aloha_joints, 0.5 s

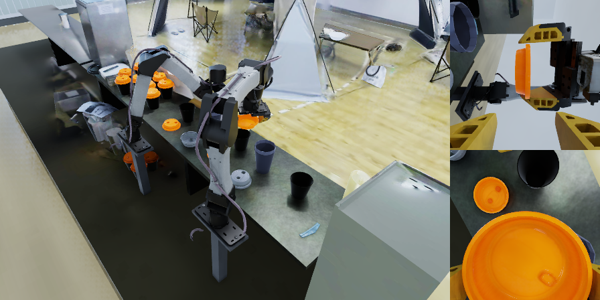R joints 24 86 91 -81 -12 -38, 259 -158 229, 13 30 -94, 89 -45 -2, 88. L joints -30 111 65 46 78 -91, 297 -47 226, -30 -95 -1, 1 -1 100, 49. Camera -426 -849 852, 51 60 -62, 77 -64 0
[-0.520, 1.933, 1.129, 0.795, 1.363, -1.582, 0.52, 0.414, 1.495, 1.583, -1.412, -0.217, -0.662, 0.94]

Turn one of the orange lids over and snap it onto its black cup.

[-0.606, 1.966, 1.155, 0.827, 1.276, -1.603, 0.47, 0.414, 1.495, 1.584, -1.412, -0.217, -0.662, 0.91]
